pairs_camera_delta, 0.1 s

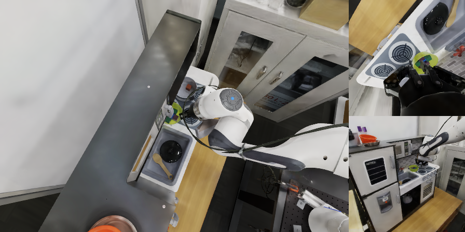R 57 -8 807, -31 11 94, -89 33 -33, 34. Camera 841, 0 -30 -95

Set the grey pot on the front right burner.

position x=+12 y=-30 z=+5 rotation rx=+2.5 ry=+2.3 rz=+1.9 grip=+1
